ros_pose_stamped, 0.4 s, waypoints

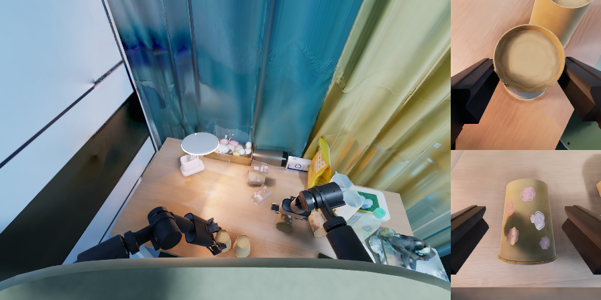R 524 -269 70, 32 -11 -94, -31 -95 0, 69. L 420 13 74, 13 -50 -86, -96 -27 1, 55. Base. Camera 119 1 935, 66 -1 -75, 0 -100 1
right_pose: {position: {x: 0.5240, y: -0.2695, z: 0.0703}, orientation: {x: 0.973, y: -0.156, z: 0.171, w: 0.029}}
right_gripper: {position: 0.0693}
left_pose: {position: {x: 0.4204, y: 0.0126, z: 0.0739}, orientation: {x: 0.768, y: -0.582, z: 0.210, w: 0.168}}
left_gripper: {position: 0.0552}
base: {forward: 0.0000, left: 0.0000, turn_left: 0.000}

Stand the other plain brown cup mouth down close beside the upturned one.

right_pose: {position: {x: 0.5339, y: -0.2745, z: 0.0396}, orientation: {x: 0.973, y: -0.154, z: 0.170, w: 0.029}}
right_gripper: {position: 0.0690}
left_pose: {position: {x: 0.4190, y: 0.0131, z: 0.0680}, orientation: {x: 0.769, y: -0.581, z: 0.208, w: 0.168}}
left_gripper: {position: 0.0541}
